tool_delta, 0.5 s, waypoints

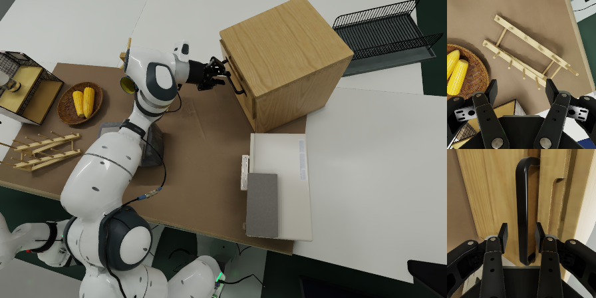R -90 642 517, 71 65 26, 61 -76 22, 40. L -1035 619 363, 1 100 0, -64 0 -77, 70. Camera 921, -14 93 34, 99 15 0

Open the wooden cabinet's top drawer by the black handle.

R507500516499503497499 L500500500500500500499
